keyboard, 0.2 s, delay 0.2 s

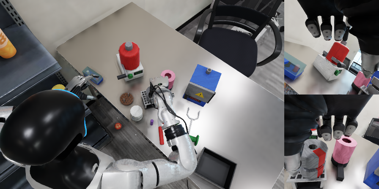R 51 669 351, -27 96 1, -6 -1 -100, 70, tips 0 -59 140, -1 -154 135, 15 -88 86, 26 -92 78, 38 -100 70. L -193 644 353, 85 52 9, 14 -39 91, 71, tips -4 61 132, -4 156 130, 11 95 81, 26 99 78, 41 102 69. Camera 781, 0 89 45, 100 0 0

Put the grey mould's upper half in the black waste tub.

R> z3 L> z3
